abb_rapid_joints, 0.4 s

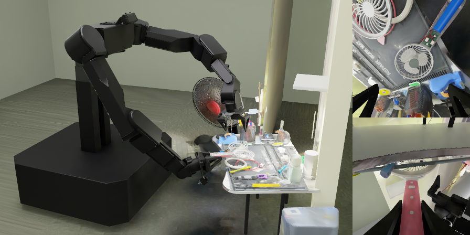R joints -35 6 87 -32 118 3 62, 631 -17 47, 81 52 26, -54 84 2, 27. L joints 76 -20 -108 57 41 -46 -42, 659 157 120, 19 8 -98, -97 20 -17, 99. Torso joints 277. Base. Camera 1060 -1547 806, -36 87 -34, 93 38 0
T_ROB_R: MoveAbsJ [-35.2,6.5,87.4,-32.2,118.0,3.0,61.6], vmax, fine, tool0;
T_ROB_R: g_MoveTo 27.2;
T_ROB_L: MoveAbsJ [76.4,-20.0,-108.1,56.9,41.4,-45.6,-42.5], vmax, fine, tool0;
T_ROB_L: g_MoveTo 99.1;
Set_torso [277.2];
Set_base [0.0,0.0,0.0];

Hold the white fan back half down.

T_ROB_R: MoveAbsJ [-35.2,1.5,90.0,-19.6,114.6,-2.2,66.3], vmax, fine, tool0;
T_ROB_R: g_MoveTo 0.0;
T_ROB_L: MoveAbsJ [74.4,-18.1,-109.0,52.4,38.3,-45.5,-38.2], vmax, fine, tool0;
T_ROB_L: g_MoveTo 100.0;
